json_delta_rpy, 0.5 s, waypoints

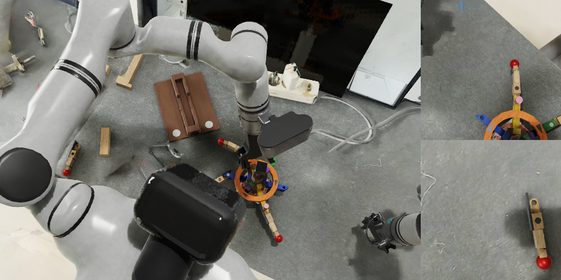R 326 -326 56, 12 3 -99, -52 -85 -9, 32. L 295 -14 206, -10 -24 -96, -81 59 -6, 47. Camera 2 -65 1013, 32 19 -93, 51 -86 0

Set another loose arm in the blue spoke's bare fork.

{"right": {"position": {"x": 4.1, "y": -17.7, "z": -8.0}, "rotation": {"roll": -4.9, "pitch": -3.3, "yaw": 3.0}, "grip": 0.50}, "left": {"position": {"x": 3.1, "y": 2.3, "z": 1.3}, "rotation": {"roll": -1.4, "pitch": -0.5, "yaw": 6.4}, "grip": 0.73}}
